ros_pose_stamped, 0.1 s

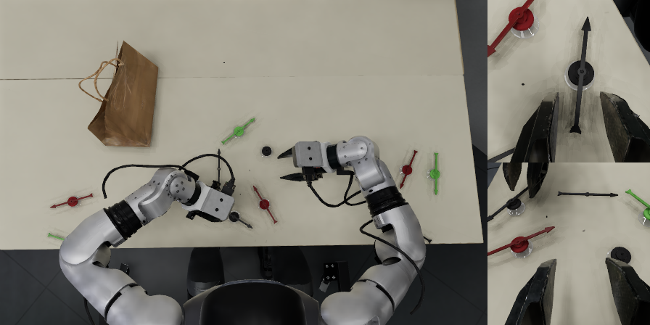R 282 -81 56, -7 82 -57, 100 8 -2, 37. L 192 52 24, -27 -54 -80, -90 43 2, 31. Camera 149 7 860, 18 0 -98, -2 -100 0
right_pose: {position: {x: 0.2818, y: -0.0805, z: 0.0556}, orientation: {x: -0.605, y: -0.647, z: -0.310, w: 0.345}}
right_gripper: {position: 0.0374}
left_pose: {position: {x: 0.1921, y: 0.0518, z: 0.0241}, orientation: {x: 0.511, y: -0.798, z: 0.162, w: 0.276}}
left_gripper: {position: 0.0306}

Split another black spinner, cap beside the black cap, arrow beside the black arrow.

right_pose: {position: {x: 0.2817, y: -0.0806, z: 0.0554}, orientation: {x: -0.605, y: -0.647, z: -0.310, w: 0.345}}
right_gripper: {position: 0.0384}
left_pose: {position: {x: 0.1893, y: 0.0520, z: 0.0220}, orientation: {x: 0.510, y: -0.799, z: 0.159, w: 0.276}}
left_gripper: {position: 0.0312}
